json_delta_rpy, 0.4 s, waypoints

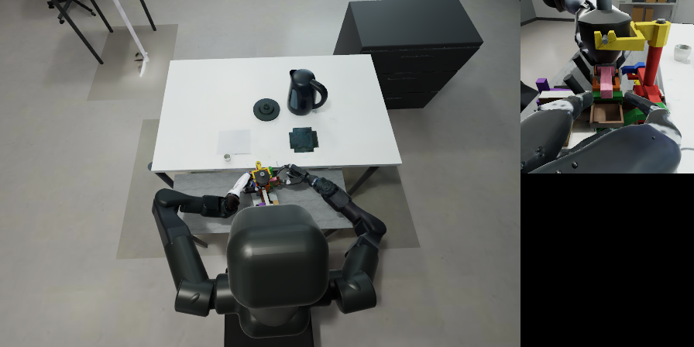R 466 -59 66, -21 94 -26, 98 22 -1, 33, tips -1 98 167, -3 152 182, -10 98 117, -31 99 119, -48 100 120. L 443 29 61, 3 -83 -56, 100 7 -5, 31, tips -7 110 158, -6 166 167, 8 110 110, 33 113 109, 41 114 111. Camera 40 24 1092, 40 1 -92, -2 -100 -2

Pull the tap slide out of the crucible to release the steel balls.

{"right": {"position": {"x": -4.9, "y": 16.9, "z": -5.4}, "rotation": {"roll": 0.3, "pitch": 0.3, "yaw": 0.4}, "grip": 0.40, "thumb": {"thumb_x": 0.0, "thumb_y": 0.2, "thumb_z": -0.1}}, "left": {"position": {"x": 0.7, "y": -1.9, "z": 0.8}, "rotation": {"roll": -0.3, "pitch": 0.0, "yaw": 0.2}, "grip": 0.00, "thumb": {"thumb_x": 0.0, "thumb_y": -0.6, "thumb_z": 0.2}}}
